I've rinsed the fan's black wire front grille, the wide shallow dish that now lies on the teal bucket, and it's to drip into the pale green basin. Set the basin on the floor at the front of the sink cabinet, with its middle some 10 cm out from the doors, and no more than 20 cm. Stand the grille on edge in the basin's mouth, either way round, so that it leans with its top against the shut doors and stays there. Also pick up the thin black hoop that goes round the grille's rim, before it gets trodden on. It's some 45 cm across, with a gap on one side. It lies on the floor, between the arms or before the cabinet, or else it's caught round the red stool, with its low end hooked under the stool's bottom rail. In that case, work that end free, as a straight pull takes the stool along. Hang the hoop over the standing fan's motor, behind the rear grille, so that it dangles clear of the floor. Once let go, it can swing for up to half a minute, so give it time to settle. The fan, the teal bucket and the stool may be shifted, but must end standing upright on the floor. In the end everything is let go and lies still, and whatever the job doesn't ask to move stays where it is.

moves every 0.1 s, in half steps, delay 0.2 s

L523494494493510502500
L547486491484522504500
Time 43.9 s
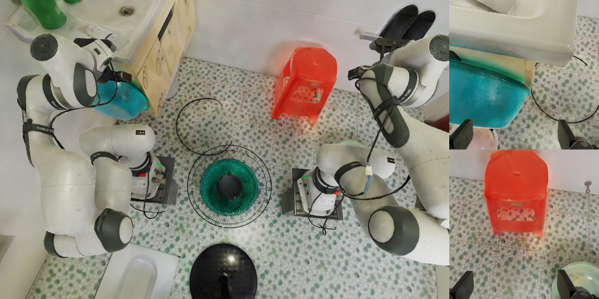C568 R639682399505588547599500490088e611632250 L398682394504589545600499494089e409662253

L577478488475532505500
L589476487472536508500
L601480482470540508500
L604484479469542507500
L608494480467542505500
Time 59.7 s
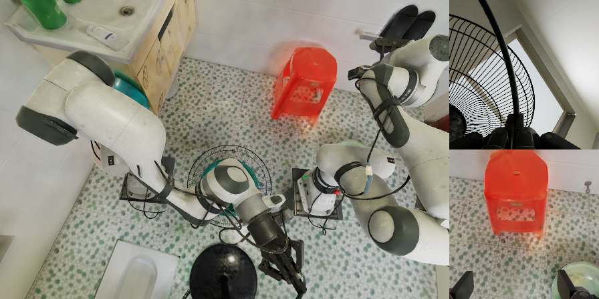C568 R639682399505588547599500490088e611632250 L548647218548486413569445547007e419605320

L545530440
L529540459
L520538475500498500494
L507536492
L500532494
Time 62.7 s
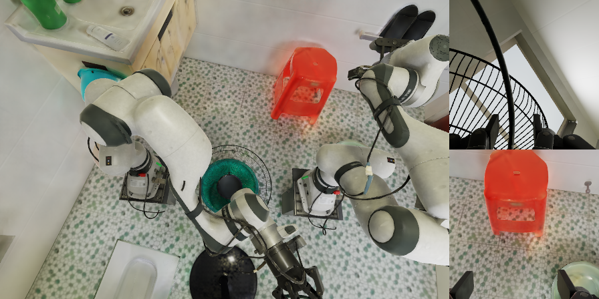C568 R639682399505588547599500490088e611632250 L559662203549485414568446549040e445614320

hold
hold
R516514501494490498500 L490504520
R533528502490478499500 L477508541
R550550507484468499500 L457512573
R553560512481462501500 L448514584
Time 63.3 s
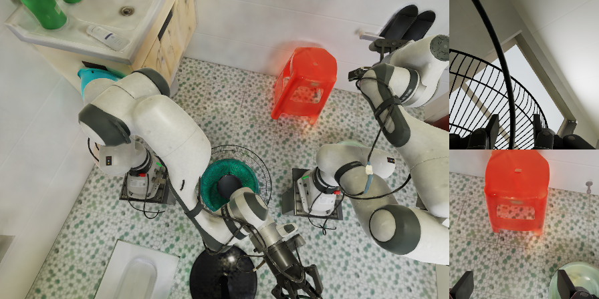C568 R641684398503589545600499495088e612630252 L558662205549485414568446549040e443613321

R553574512477458499500 L444518581
R555578510475456501500 L448522568500500500500
R549584511473456500495 L458516550
R547586512473458500495 L465506542500498500500
R540590512472458502495 L482500520
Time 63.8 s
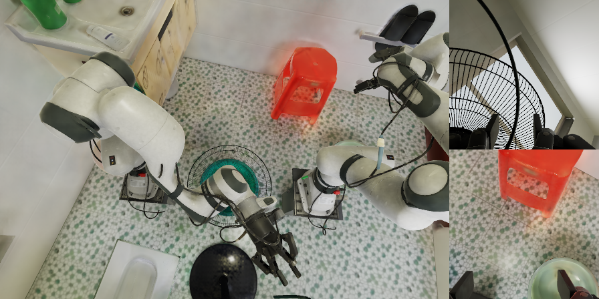C568 R655705399489597521593502537088e626614275 L545667226550485415568446549040e426606321

R538594511472458502500 L494500505
R535596515472458504500 L503502497
R531598514472458502500 L502502499
R530600513472458502500
R528602512474458505500
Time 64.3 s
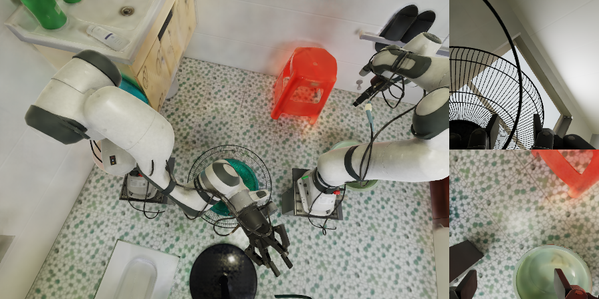C568 R665731401486598489571517568083e629607314 L542667228551485415567446550040e420605321

R527606514474458505500
R527606514474458503500
R521608515476456503495
R521608513477456506495
R521614513480456504495
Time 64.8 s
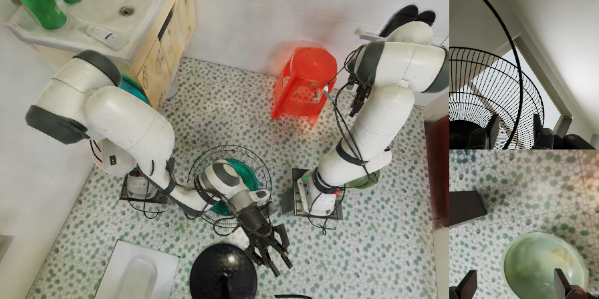C568 R671759403494592461538538584082e617619358 L542667228551485415567446550040e421605321

R521618515480454502500
R519620512485452502500
R519620512487452502500
R520622508491452502500
R519624508494450500500
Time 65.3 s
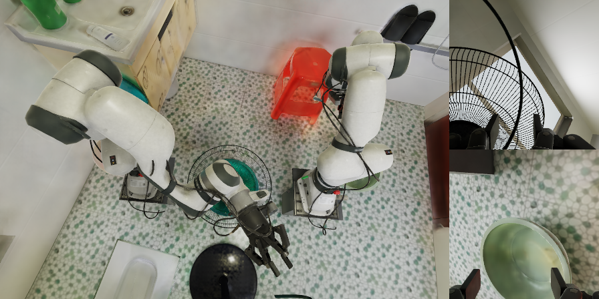C568 R675791405512584447498554584077e615643381 L542667228551485415567446550040e421605321

R517622505499452502500
R518616503501456502500
R520598502506462502495
R518584501508466500495
R514562496508474500495
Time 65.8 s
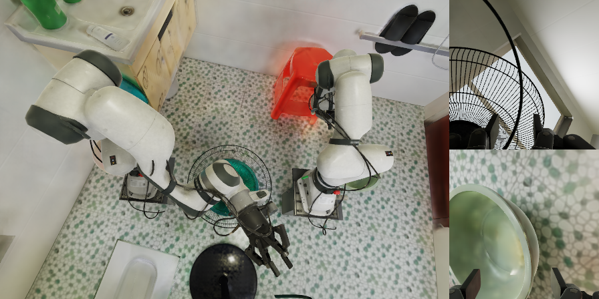C568 R679819405531583454465555576076e615663391 L542667228551485415567446550040e421605321

R513550491506480500500
R509524497502490501500
R504506499
R501496504
hold
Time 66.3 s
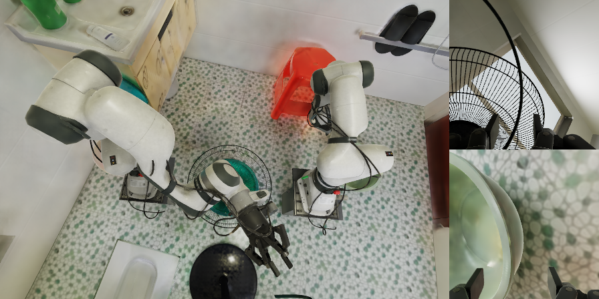C568 R682832404538585464451552571071e615674393 L542667228551485415567446550040e421605321

hold
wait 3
R520514489
R540528479
R553558468
R550578467
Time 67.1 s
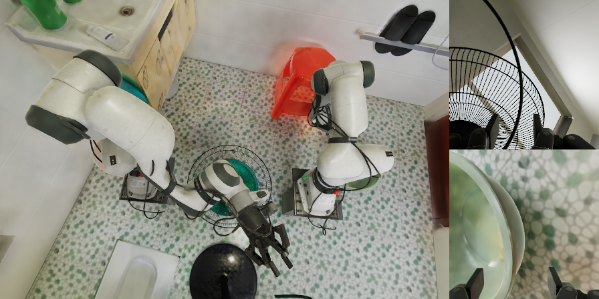C568 R684833403538585463452552570071e617676393 L542667228551485415567446550040e421605321

R536580471
R530568478
R523546486
R517536491
R509518498502500501460
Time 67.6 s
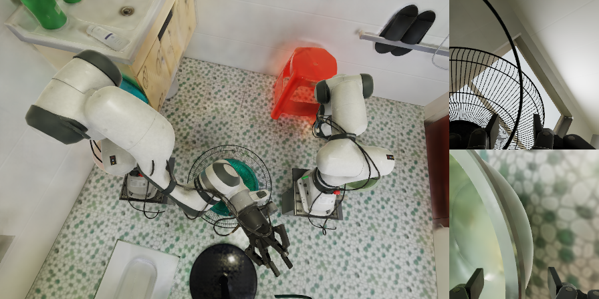C568 R695852393538585463451552570071e626692393 L542667228551485415567446550040e421605321

R501506502502500499460
R499498502501500498460
R500496500500500500460
R502496499500500500460
R502498501500500500463
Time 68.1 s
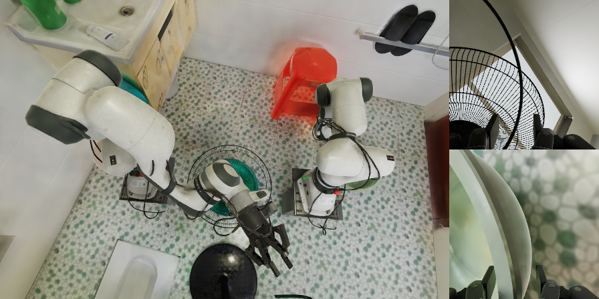C568 R696855393538585464451551571042e628696392 L542667228551485415567446550040e421605321

R500498500500498500473
R498500501500500500479
R498500499500500500480
R500500500500500500480
R500478500
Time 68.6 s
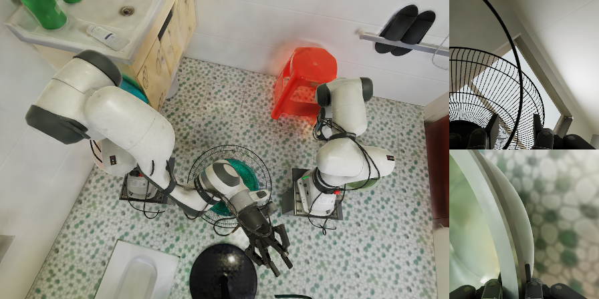C568 R697854393538585464451551570020e628694392 L542667228551485415567446550040e421605321

R500456500
R477434506498510499490
R457428512498520499490
R416436523498532501490
R396444527498538499490
R385452528496540501490
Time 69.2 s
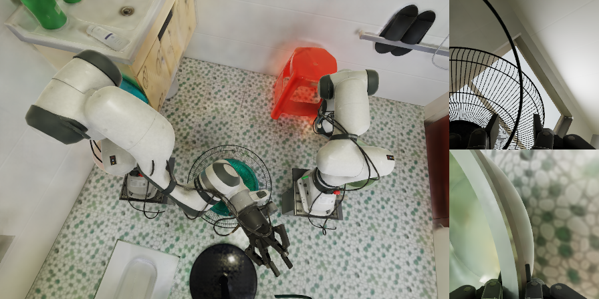C568 R687841397532586460462550578020e625681393 L542667228551485415567446550040e421605321

R385456528496540499490
R385462528498542501490
R385466528498540501490
R383470528498540501490
R381470527498540499490
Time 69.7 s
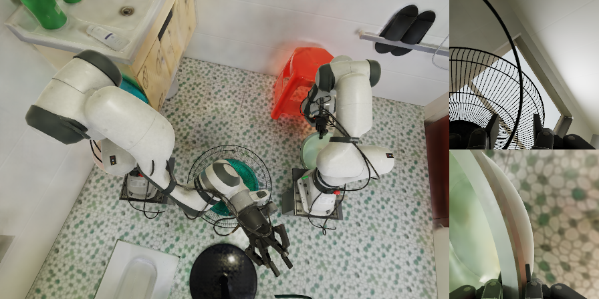C568 R659831404516586451491551586020e617669392 L542667228551485415567446550040e421605321

R379474526498540499490
R379476526498542501490
R379480526499542502490
R378482524499540502490
R377484521498540499490
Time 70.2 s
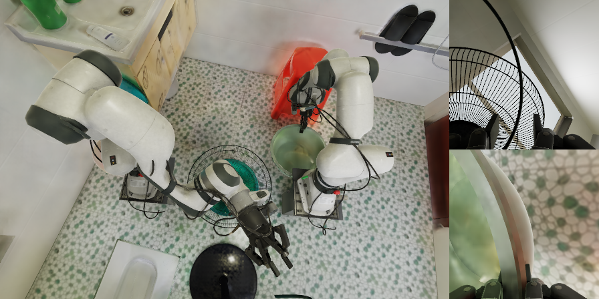C568 R623824413494586449527551582020e611663391 L542667228551485415567446550040e421605321

R374488523498540501490
R375490525499540502490
R377492521499542502490
R377496521500540500490
R373500520500540500490
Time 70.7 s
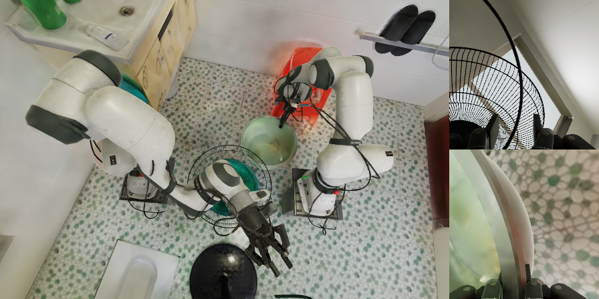C568 R593822419477586454554551567020e607662390 L542667228551485415567446550040e421605321

R373504520499540502490
R375508521499542502490
R377512520499542502490
R373512520502540501490
R372516516502540501490
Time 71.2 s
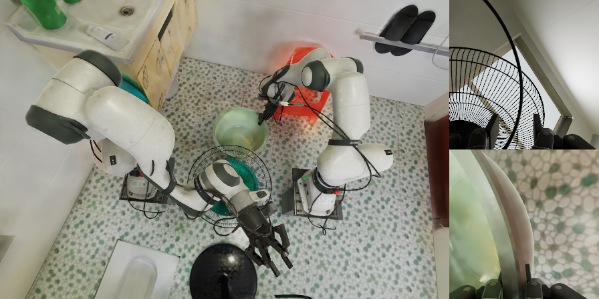C568 R556823424460585467577551538020e598665389 L542667228551485415567446550040e421605321

R374520516502542501490
R374524516499542502490
R376526517501540502490
R374530516501540502490
R375534513502542501490
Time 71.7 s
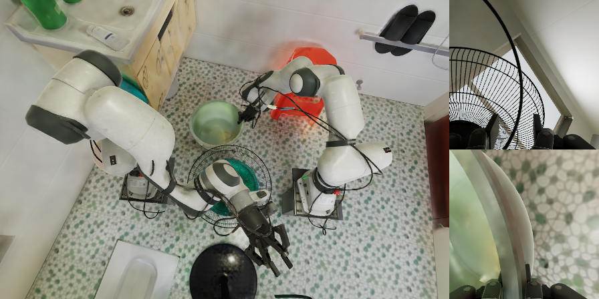C568 R526828427451586483586551510020e589673388 L542667228551485415567446550040e421605321

R381538512502540501490
R386538512502538501490
R403538511501532502490
R417536511502528501490
R443532510502522501490
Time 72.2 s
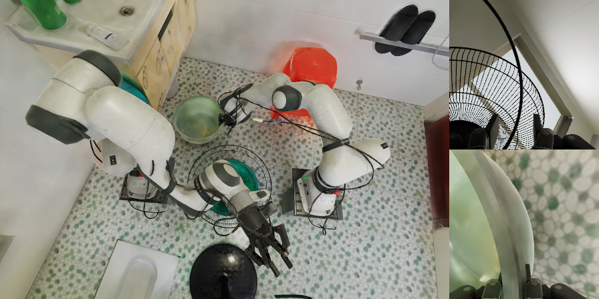C568 R495837428449586501584550479020e574690382 L542667228551485415567446550040e421605321

R455528510502518501490
R477516508501510502490
R495504511
R500494508
R498494506
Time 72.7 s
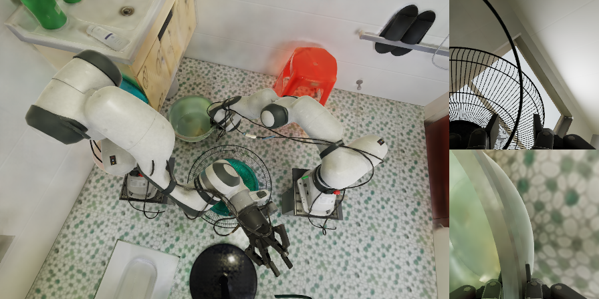C568 R484845429450586510579550466020e565703373 L542667228551485415567446550040e421605321

R496496501
R498496501
R499496504
hold
hold
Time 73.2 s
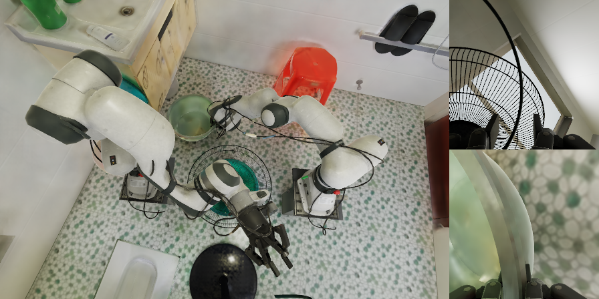C568 R484844429449586510579551466020e565704373 L542667228551485415567446550040e421605321

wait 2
R500518500
R500534500
R499548502
R497546503
R494530505
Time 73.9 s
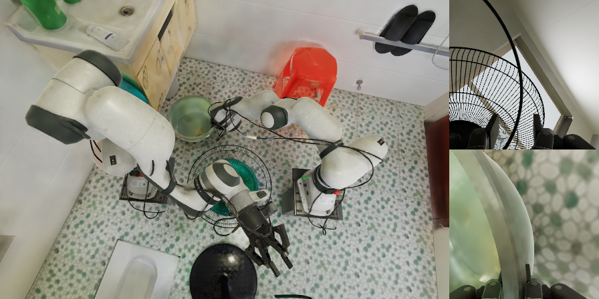C568 R484850429449586510579551466020e565708372 L542667228551485415567446550040e421605321

R497522503
R497510503500500500538
R499506502498500499538
R502506499499500498538
R502506499501500498528
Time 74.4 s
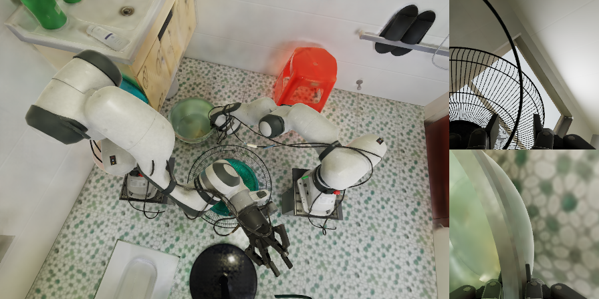C568 R483854430449585510579551466024e565715368 L542667228551485415567446550040e421605321

R501504498500500500519
R502504501500500500509
R504504501
hold
hold
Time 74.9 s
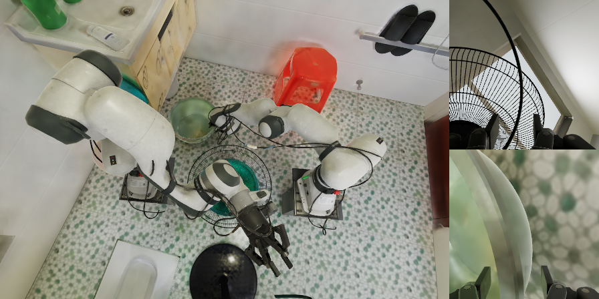C568 R484855430449586510579551466057e565714368 L542667228551485415567446550040e421605321

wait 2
R507478498
R516456496
R529422494
R538404491
R546396472485506487500
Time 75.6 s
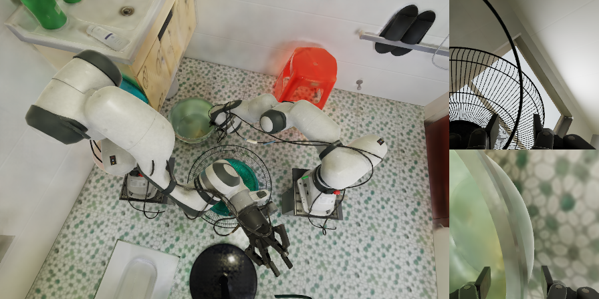C568 R486847430449585510579551466057e565704371 L542667228551485415567446550040e421605321

R549394456470512476500
R521400435466514467500
R499436448480508475500
R501450440479510473500
R504436439472516469500
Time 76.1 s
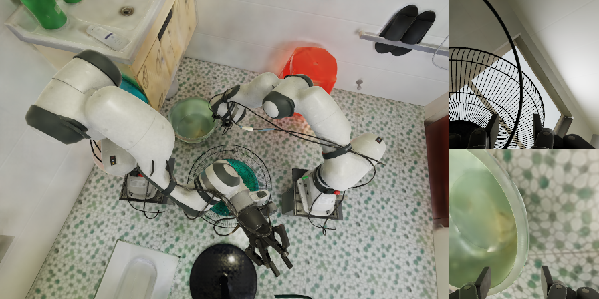C568 R491823421461592498582533453057e560673370 L542667228551485415567446550040e421605321

R488392423468514461500
R470388414475516459500
R484416420477516460500
R485418431477518460500
R477404430477520460500
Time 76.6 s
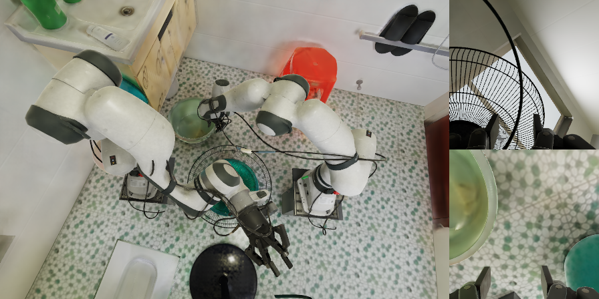C568 R486801399492597477577491437057e549656349 L542667228551485415567446550040e421605321

R474408427482520461500
R474420427486520464500
R482436436488520469500
R485444445491518474500
R493474454493514481500
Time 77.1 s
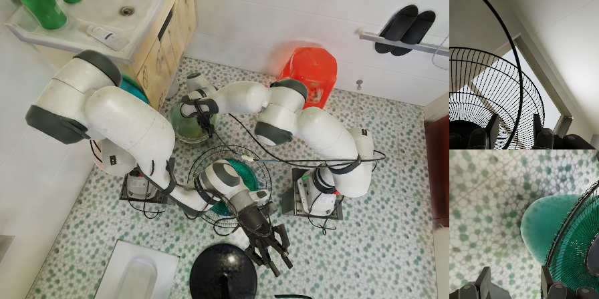C568 R480780381516591461558460429057e546653341 L542667228551485415567446550040e421605321

R496494457496512484500
R500504479498508493500
R499500496
R499496504
hold
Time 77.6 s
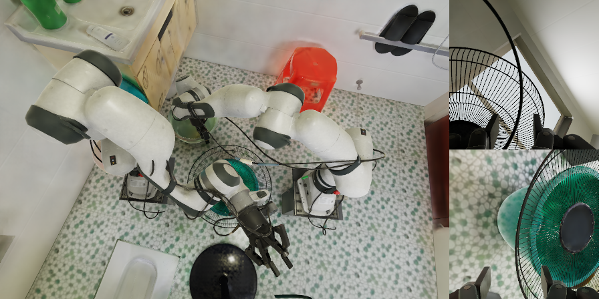C568 R478775371524587456544450425057e545655339 L542667228551485415567446550040e421605321

R499498498
hold
hold
hold
hold
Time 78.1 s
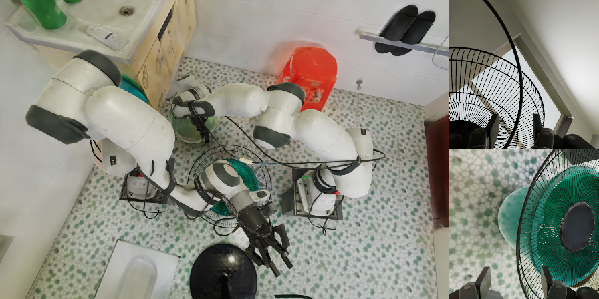C568 R478775372523587456544450425057e545655339 L542667228551485415567446550040e421605321

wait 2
R506520487
R511542476
R514568467501500498500
R515578465
R514570469
R512558472
